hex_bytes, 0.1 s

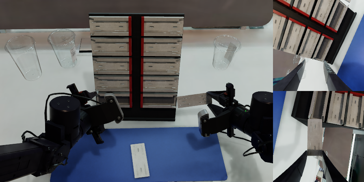R 213 613 481, -47 37 80, -18 -93 33, 38. L -108 587 456, 31 39 86, 37 79 -49, 52. Camera 708, 0 77 64, 100 1 0

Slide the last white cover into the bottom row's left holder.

81080780C800800800B1983589B7B67F979073D694
